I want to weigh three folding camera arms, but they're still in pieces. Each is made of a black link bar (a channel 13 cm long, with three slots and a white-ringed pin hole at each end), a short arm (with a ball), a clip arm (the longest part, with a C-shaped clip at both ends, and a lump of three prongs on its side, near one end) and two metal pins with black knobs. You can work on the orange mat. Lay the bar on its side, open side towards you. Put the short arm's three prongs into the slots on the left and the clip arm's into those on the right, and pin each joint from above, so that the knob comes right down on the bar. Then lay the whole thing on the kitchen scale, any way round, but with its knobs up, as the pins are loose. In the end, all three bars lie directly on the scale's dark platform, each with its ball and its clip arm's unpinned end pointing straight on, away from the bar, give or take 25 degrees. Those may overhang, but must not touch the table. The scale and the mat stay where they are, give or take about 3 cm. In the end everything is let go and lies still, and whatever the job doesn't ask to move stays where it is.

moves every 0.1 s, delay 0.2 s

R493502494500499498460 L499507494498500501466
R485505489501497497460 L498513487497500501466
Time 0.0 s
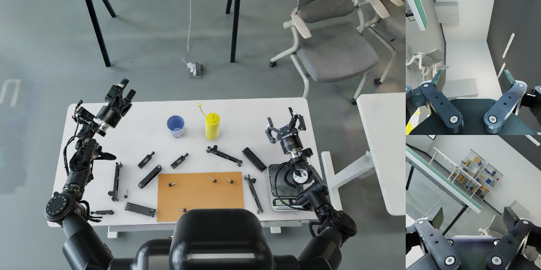C566 R571753389476494597577438515088e596728273 L434718401549486586496401486088e397712285

R472511477502494493468 L494528477492500503476
R463514468503493489488 L491539469489500504494
R457517461503490486500 L487547464485500506500
R455518458503488485500 L486552463482500507500
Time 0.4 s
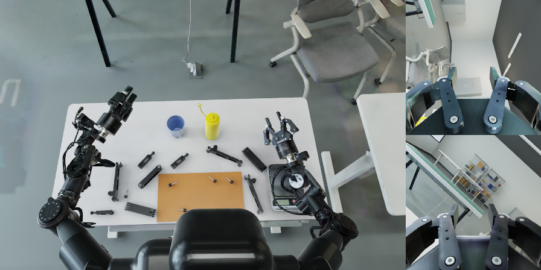C566 R563755383471493595571432517046e597729271 L434725394550493586498400493055e392712280

R456518457504487483500 L486550461480500507500
R456517457504487482500e503506482 L487548458479500507500
R457516458505487481500e503507482 L488543456478500508500
R457516458505487482500 L488540454477500508500
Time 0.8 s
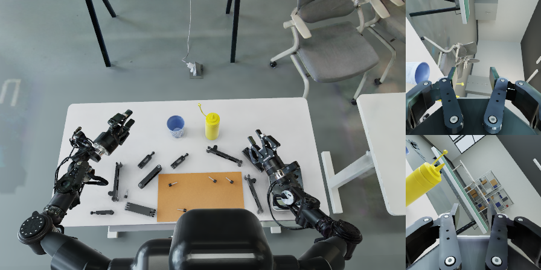C566 R543762366452496588548415523045e599729266 L430745379550520584507402520054e384708269

R455516458504486481500 L489536453476500508500
R456515459505485480500 L490536452475500508500
R455515460505485480500e500502497 L492533452475500507500
R454515461505486481500e497503500 L493531453475500507500
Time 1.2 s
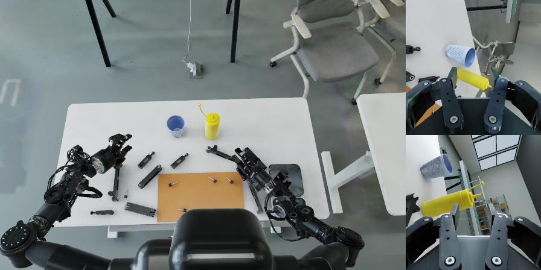C566 R525769349436507577517404522045e600730261 L426763359546554571517416552054e379700261

R453515462505487482500 L494531453475500507500
R450516462505486482500 L495531454474500506500
R448514466505487484500 L496532454475500505500
R447515467505488485500 L497533455476499505500
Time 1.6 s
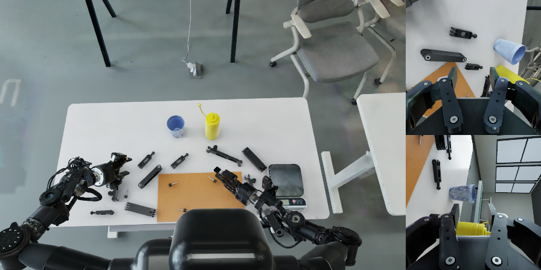C566 R506776332426522563483403515045e599731263 L423778339540580544523444580054e378695260

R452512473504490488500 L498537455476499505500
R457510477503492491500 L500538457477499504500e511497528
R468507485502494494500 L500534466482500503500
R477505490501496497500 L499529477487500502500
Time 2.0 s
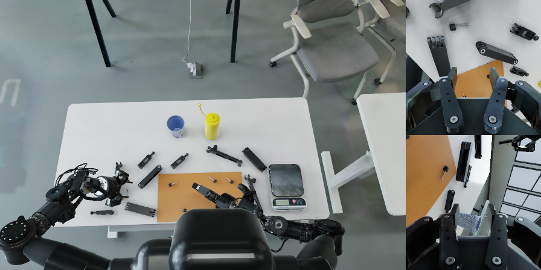C566 R487783320423535553461408505045e591735269 L422793318533594512525479595054e379697265

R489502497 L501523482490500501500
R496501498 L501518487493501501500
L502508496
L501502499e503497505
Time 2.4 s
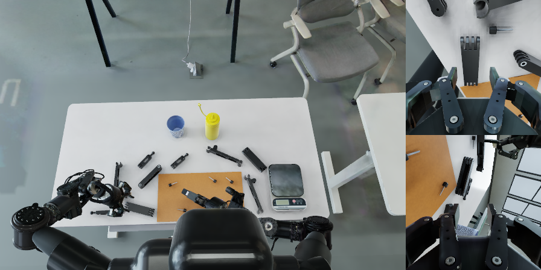C566 R479785316422538550457410502045e585737271 L421805307531595494524498597054e383698273

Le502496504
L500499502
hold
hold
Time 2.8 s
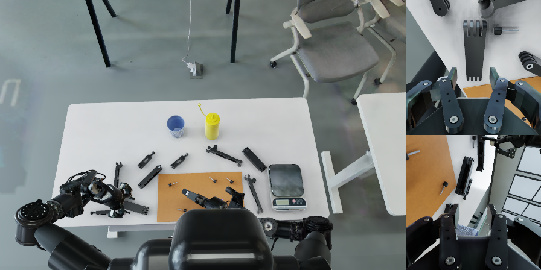C566 R479785316422538550457410502045e585737271 L421806306530595492525500597054e385698275

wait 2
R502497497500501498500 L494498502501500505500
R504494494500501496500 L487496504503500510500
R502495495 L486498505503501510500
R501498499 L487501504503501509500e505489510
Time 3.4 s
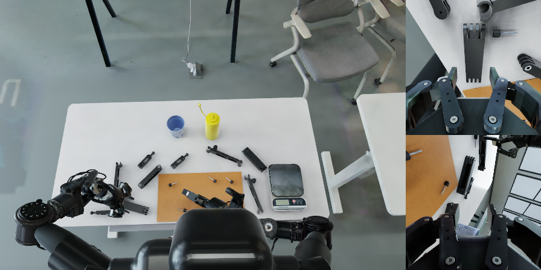C566 R480785315423540551455411502045e585737271 L420806307525596494525500597054e385697276

L493502502502500505500e505490509
L500498503
L501499502
hold
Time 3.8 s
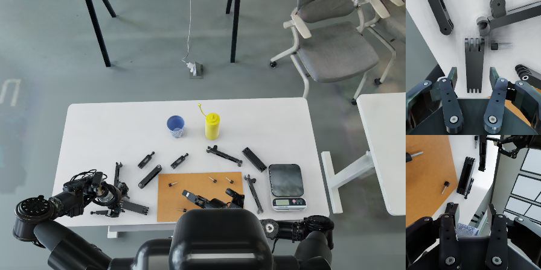C566 R480784315424540551454411502045e586737272 L416806308516599497525499597054e386694278

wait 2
L501510499
L503520499
L503524496
L504522496e512510513
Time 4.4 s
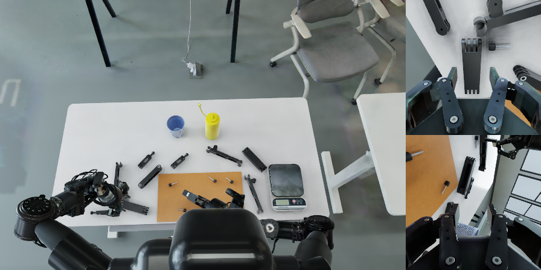C566 R480784315424540551454411502045e586737272 L416808309516599497525498597054e386695279

L503516497e511505513
L502510501
L502505502500500500466
L501502499499500501466
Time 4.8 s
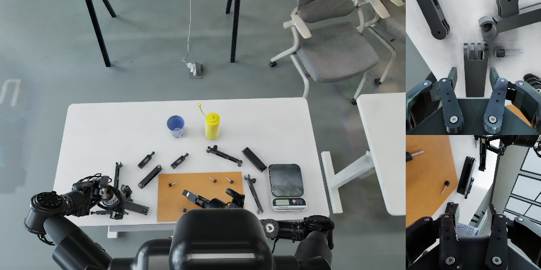C566 R480784315424540551454411502045e586737272 L417816308516599497525499597054e390699282

L500501499499500500477
L499500499500500500487
L499500499500500500488
L499500499500500500488
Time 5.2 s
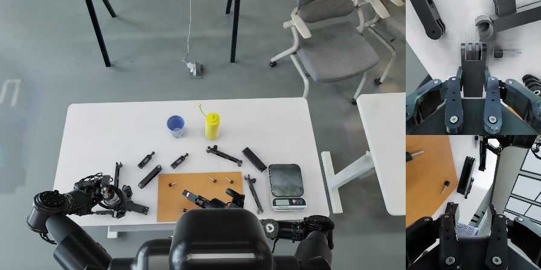C566 R480784315424540551454411502045e586737272 L417817308516599497525499597034e391700283

hold
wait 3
L500490500
L500480500
L513467505500494496490
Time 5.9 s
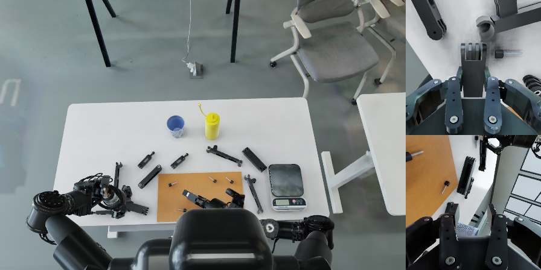C566 R480784315424540551454411502045e586737272 L417816308516599496525500597034e390699283

L526459508500488491490
L543466512499482486490e498483499
L553477513497478483490e503494505
L559487514495480482490
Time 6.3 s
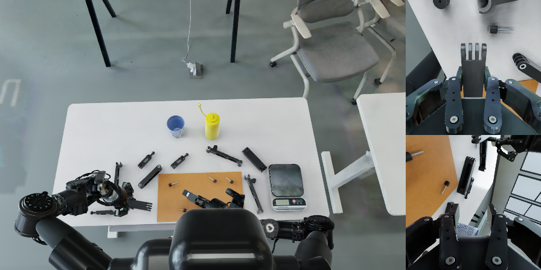C566 R480784315424540551454411502045e586737272 L425803309525597497512499599034e387693280

L561492514494480482490
L554495510493484485490
L547495507494488487490
L535495506496493491490
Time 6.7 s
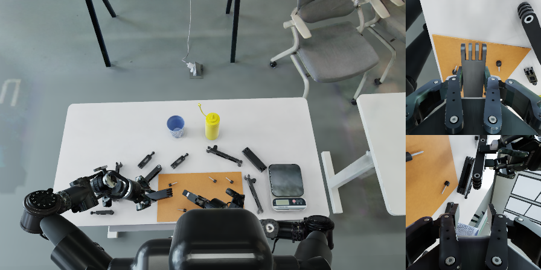C566 R480784315424540551454411502045e586737272 L449797315549587502482508598034e390695283

L524495503497496495490
L512497503499498498490
L505499501
hold
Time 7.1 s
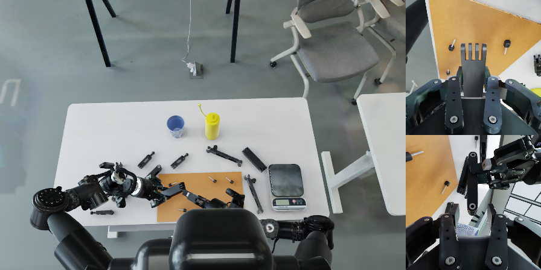C566 R480784315424540551454411502045e586737272 L461795317559581503474516595034e392699285

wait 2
R495503503
R490506506
R485508509
R482509510
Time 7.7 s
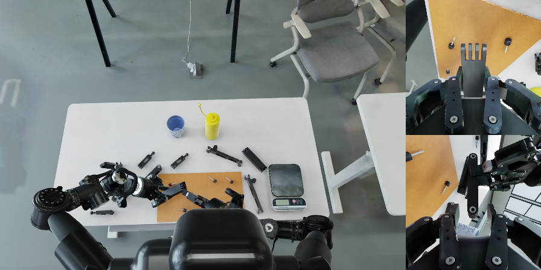C566 R479785315424541551454411502045e584737272 L462795317559581503474516595034e392699285

R485507509
R488504507
R492503505
R493502503
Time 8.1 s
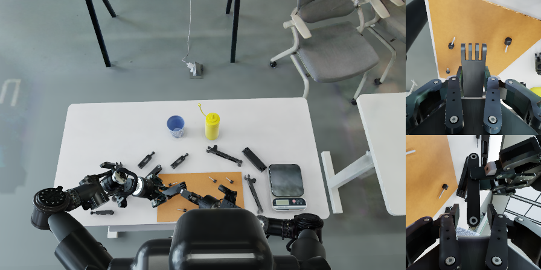C566 R473788319424541551454411502045e578739274 L462795317559581503474515595034e392699285

R496501502500501501464
R498500501500501501464
R500500500500501500476
R499500499500500500489
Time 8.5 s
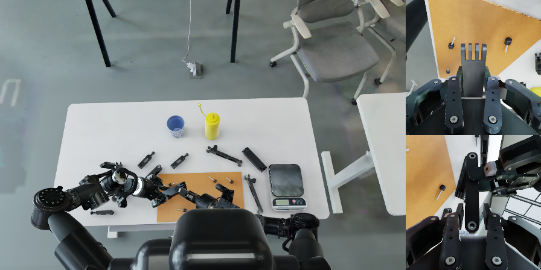C566 R471789320424540551454411502026e576740274 L462795317559581503474515595034e392699285

R499500499500500500489
R499500499500500500489
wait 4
L500500500500500500514
L500500500500500500514
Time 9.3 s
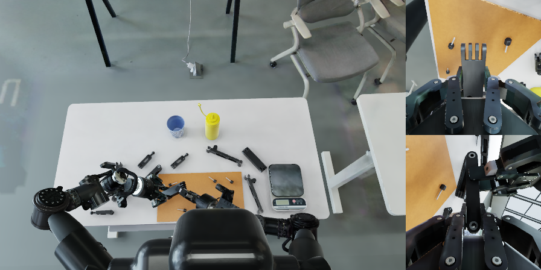C566 R471789321424540552454411502020e576740274 L462795317559581503474515595034e392699285

L500500500500500500510
hold
hold
hold
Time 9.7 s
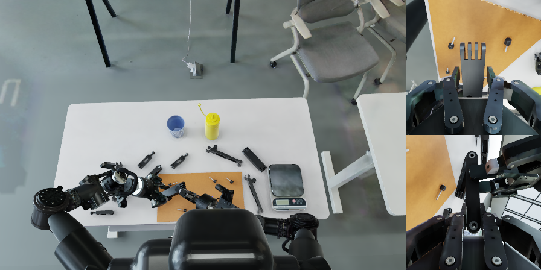C566 R471789320424540551454411502020e576740274 L462795317559581503474515595046e392699285

hold
R504505500494502500490 L495493500
R508509499487504501490 L489485500
R514513498476508501490 L474476500502500501488
R517516496467511501490 L463471499504499503488
R518516496460514501490 L447478498507500506492
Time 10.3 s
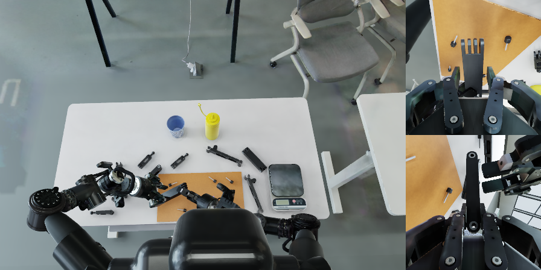C566 R473792320426547548455412517020e576740274 L460791316559581503474516595044e390696283

R519516497457515501490 L438485496509502508500
R517514498456515502490 L434493494508504511500
R516515499456515502490e493488521 L435497494507506512500
R513516501462513501490e490486524 L436501493504508512500
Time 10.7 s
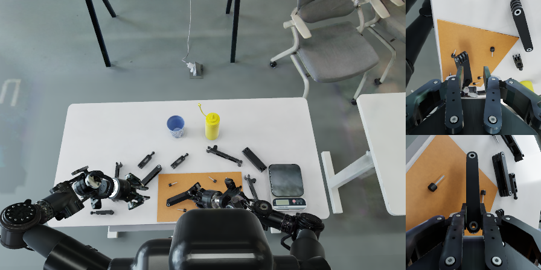C566 R481800316433570525465441573020e577739275 L439784314552585509477504597035e382686272

R513517505468511499490 L435505492501509513500
R508515503476508500490 L438511490498510512500e502493502
R505513503484506500490 L440516489496509510500e506495513
R503511503493503499490 L446524490498505506500
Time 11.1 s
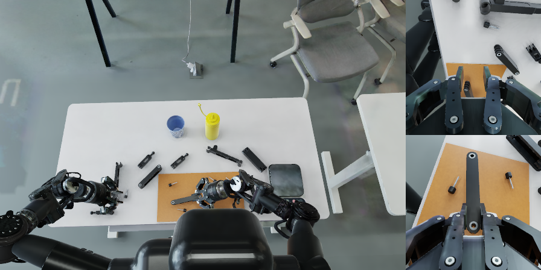C566 R486807314434575496482489598020e573735282 L413785310538592506491497600035e380682265

R502511504 L450532489500502503500
R499507501e494493508 L458536484
R499506500e495491509 L467535485
R502504503 L479526490e508521515
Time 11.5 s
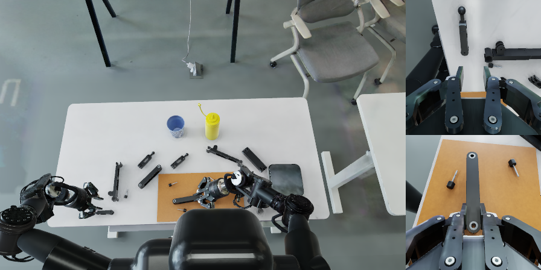C566 R487812315434574491486500599020e569732287 L392796306532595502498498600035e381685270

R500503503 L485519493e508516513
R500503502 L492509499
R501502501e498496504 L497503500
R503502501e499496503
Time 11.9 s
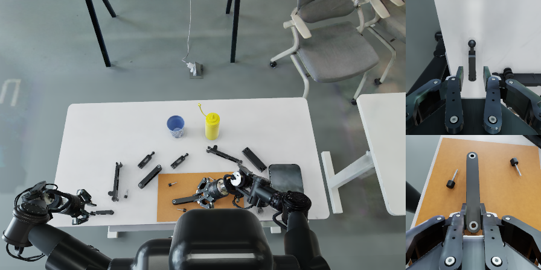C566 R487813315433574491486499599020e568730289 L384805302531595501498499600035e383692274

R503503501
R503502501
R503502501
R503502501
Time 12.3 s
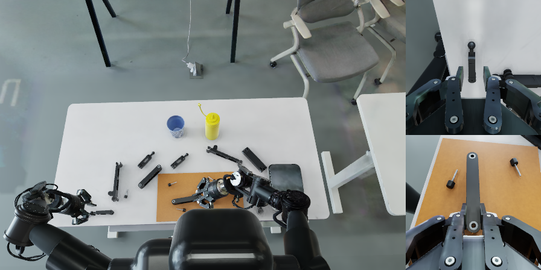C566 R486813315433574491486499599020e567729290 L384805302531595501498499600035e384693274

R503502501
R503502501
R503502501 L503510499
R503502501 L507520499
R503502501 L509523498
R503502501 L509521499
R503502501 L507516500
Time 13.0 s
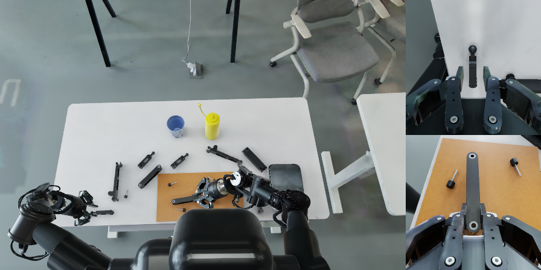C566 R486813315433574491486499599020e567729290 L384810302531595501498500600035e385696275

R503502501 L506511501
R503502501 L503505501500499500471
R503502501 L501502501500499500471e504501505
R503502501 L500501501500500500482e503500505
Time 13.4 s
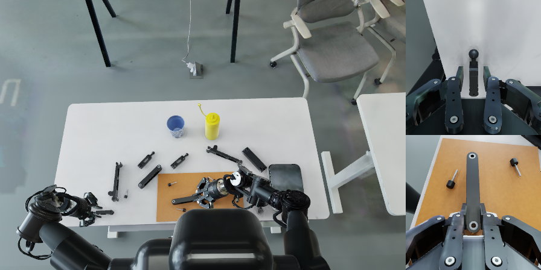C566 R486813315433574491486499599020e567729290 L387816301531595501498500600029e386701277

R503502501 L501500501500501500492
R503502501 L501500501500500500492
R503502501 L501500501500500500492
R503502501
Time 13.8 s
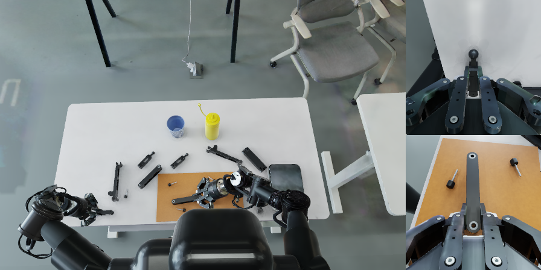C566 R486813315433574491486499599020e567729290 L387816301531595501497500600014e387702278

R503502501
R503502501
R503502501
R503502501
R503502501
R503502501
R503502501
R503502501 Le492504487
R503502501
R503502501 L498500497
R503502501 L496501496
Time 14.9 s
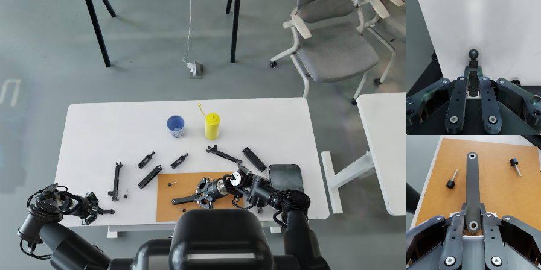C566 R486813315433574491486499599020e567729290 L388816303531595501498500600014e386702276

R503502501 L496501496
R503502501 L497501497
R503502501 L497501497
R503502501 L498500497
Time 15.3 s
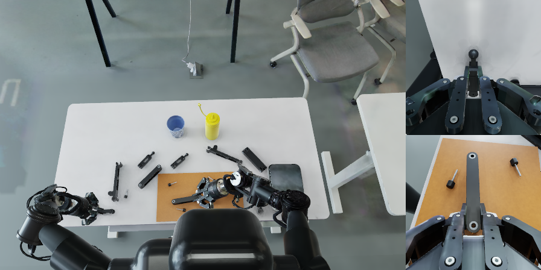C566 R486813315433574491486499599020e567729290 L388816303532595501497499600014e385702275

R503502501 L498500497
R503502501
R503502501
R503502501
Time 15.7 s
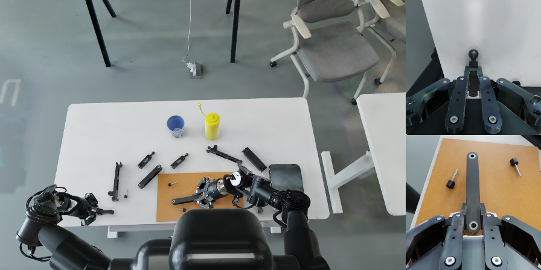C566 R486813315433574491486499599020e567729290 L387816302531595501497500600014e385702275

R503502501 L500492500
R503502501 L500484500
R503502501 L510471504
R503502501 L520463505501499500490
R503502501 L539466509502497499490
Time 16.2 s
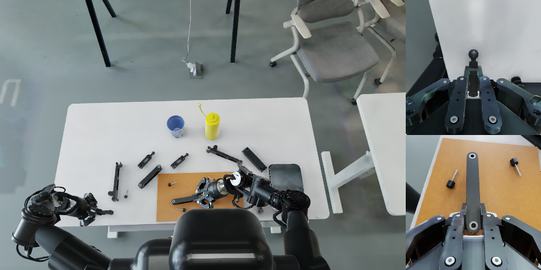C566 R486813315433574491486499599020e567729290 L387813301531595500498501600014e384700274

R503502501 L551474511502496500490e501470501
R503502501 L561485511502497499490e507481511
R503502501 L562492513502498499490
R503502501 L564500511501498499490
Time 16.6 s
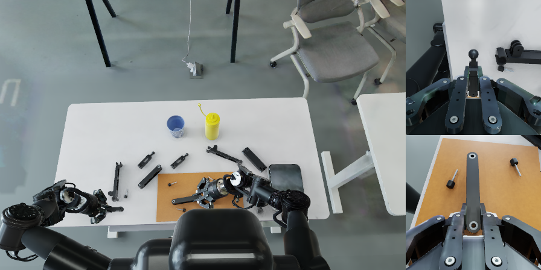C566 R486813315433574491486499599020e567729290 L404801303530595502492501600014e383686273

R503502501 L564505510501498499490
R503502501 L562511508501498499490
R503502501 L560517506
R503502501 L550521502500499499490
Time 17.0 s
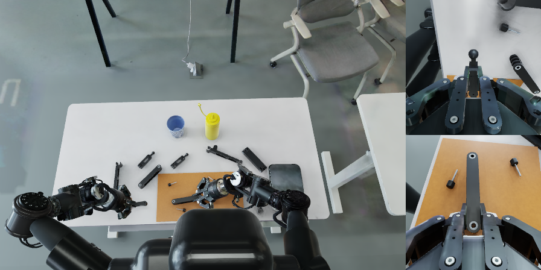C566 R486813315433574491486499599020e567729290 L428802308530595505487499599014e388687280

R503502501 L541523502
R503502501 L523520501
R503502501 L515516501
R503502501 L506509501
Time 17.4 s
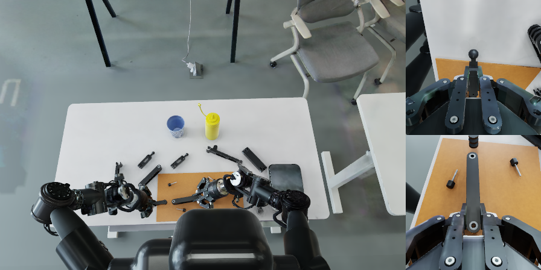C566 R486813315433574491486499599020e567729290 L444809309530595506485498599014e395696289

R503502501 L504503501
R503502501 L501500502
R503502501 L501499502
R503502501 L501499502
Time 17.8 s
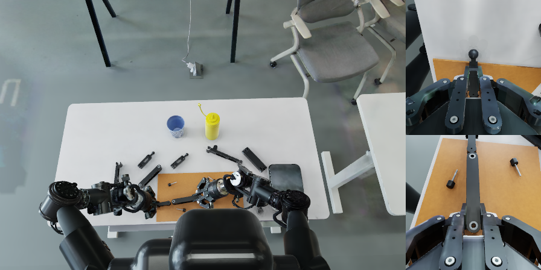C566 R486813315433574491486499599020e567729290 L448814309530595505485499599014e398700290

R503502501 L501499502
R503502501 L501499502
R503502501
R503502501
R503502501 Le492508491
R503502501 Le485518482
R503502501 L498502496e484523477
R503502501 L498502496e485525475
R503502500 L496502496e488526474
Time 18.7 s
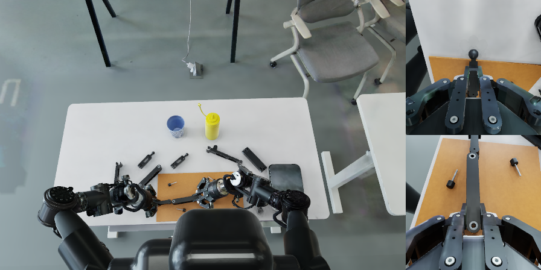C566 R486813315433574491486499599020e567729290 L449813311531595507486498599014e395704286

R502502500 L495502495
R501502500 L494503495
R501502500 L494502496
R501502500 L494502496
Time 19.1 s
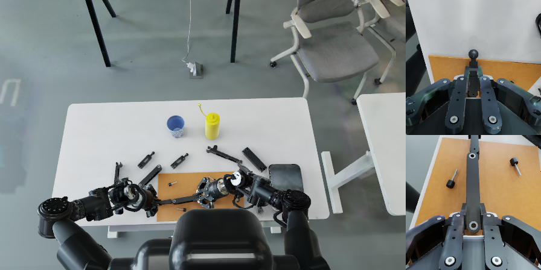C566 R487813315434574491486499599020e568729290 L449813311532595507485498599014e392710281

R501502500 L494502496
R501502500 L494502496
R501502500 L494502496
R501502500 L494502496
R501502500 L496503495498498503490
R501502500 L498504493497497503490
R501502500 L498503494498499502490
R501502500 L494503498499499503490
R501502500 L494504500499499503490
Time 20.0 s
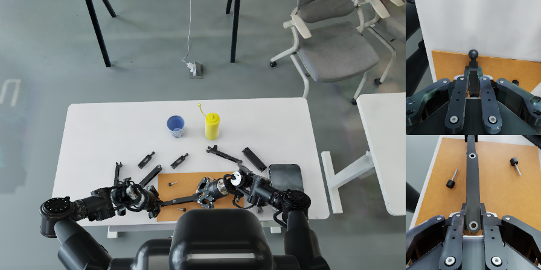C566 R487813315434574491486499599020e568729290 L452813309532595505484500599014e393711281

R501502500 L493504500500499503490e501501500
R501502500 L492503500500499504490e500500500
R501502500 L493502500500499504490
R501502500 L493502500500499503490
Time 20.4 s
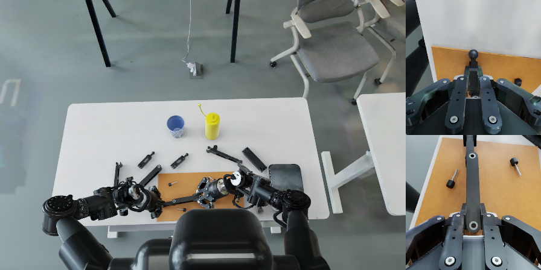C566 R487813315434574491486499599020e568729290 L454814309532595505483500599014e394711283

R501502500 L492503500
R501502500 L491503500
R501502500 L491503499e498501497
R501502500 L491502499e498501497
